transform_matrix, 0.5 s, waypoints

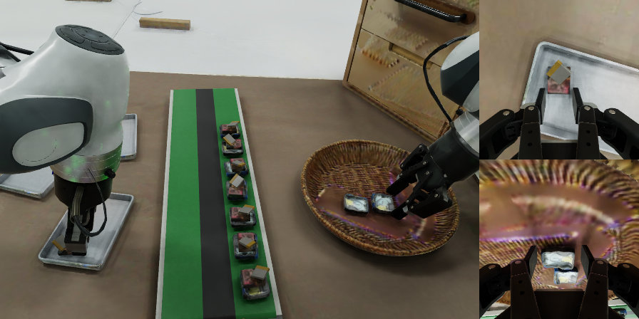R 459 -319 28, 7 42 -90, -98 18 1, 56. L 369 217 21, -5 25 -97, 99 15 -1, 34. Camera 6 -17 516, 75 -3 -66, -1 -100 3
right matrix: -0.167 -0.983 0.073 0.459 -0.888 0.182 0.422 -0.319 -0.428 0.005 -0.904 0.028; gripper: 0.056
left matrix: -0.141 0.989 -0.047 0.369 0.958 0.148 0.247 0.217 0.252 -0.011 -0.968 0.021; gripper: 0.034

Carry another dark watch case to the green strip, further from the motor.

right matrix: -0.149 -0.986 0.070 0.461 -0.893 0.165 0.418 -0.318 -0.424 0.000 -0.906 0.025; gripper: 0.055
left matrix: -0.148 0.988 -0.035 0.367 0.959 0.152 0.239 0.222 0.242 0.002 -0.970 0.020
